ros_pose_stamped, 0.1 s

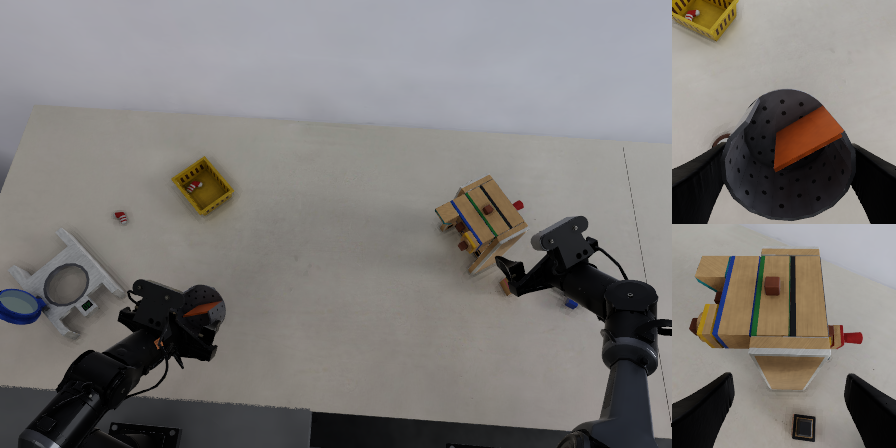R 369 -351 185, 60 37 -71, 53 -85 1, 88. L 225 219 151, 54 -19 -82, -33 -94 0, 87. Camera 71 -36 966, 39 2 -92, 6 -100 0
right_pose: {position: {x: 0.3687, y: -0.3507, z: 0.1849}, orientation: {x: -0.889, y: -0.256, z: -0.367, w: 0.101}}
right_gripper: {position: 0.0881}
left_pose: {position: {x: 0.2247, y: 0.2190, z: 0.1512}, orientation: {x: 0.941, y: -0.159, z: 0.295, w: 0.049}}
left_gripper: {position: 0.0870}

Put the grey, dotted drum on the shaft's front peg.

right_pose: {position: {x: 0.3740, y: -0.3474, z: 0.1798}, orientation: {x: -0.889, y: -0.256, z: -0.367, w: 0.101}}
right_gripper: {position: 0.0879}
left_pose: {position: {x: 0.2344, y: 0.2141, z: 0.1608}, orientation: {x: 0.932, y: -0.161, z: 0.321, w: 0.056}}
left_gripper: {position: 0.0459}
